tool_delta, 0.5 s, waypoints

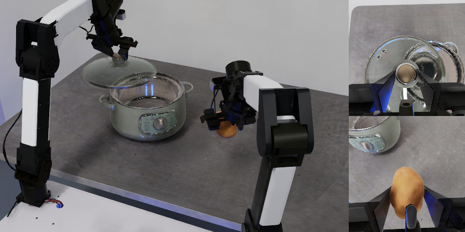R 136 696 1016, -16 84 52, 96 0 29, 61. L -175 618 1292, 20 88 42, 91 0 -42, 46. Camera 847, 0 55 84, 100 0 0

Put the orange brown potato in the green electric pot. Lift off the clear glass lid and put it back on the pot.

R560476495502507498459 L506431488508506485454
